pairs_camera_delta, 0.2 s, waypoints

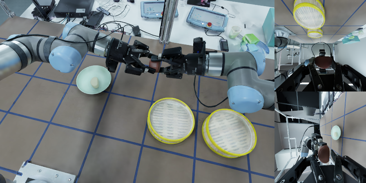R 65 -100 586, -94 -6 34, 26 52 81, 60. L 63 -100 588, 94 32 12, 23 -84 49, 60. Camera 785, 1 -50 -87

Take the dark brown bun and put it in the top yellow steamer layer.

R: position x=+0 y=+1 z=+1 rotation rx=-0.4 ry=+0.2 rz=-0.1 grip=-23 | L: position x=+0 y=+0 z=+0 rotation rx=-0.1 ry=+0.0 rz=+0.0 grip=+1
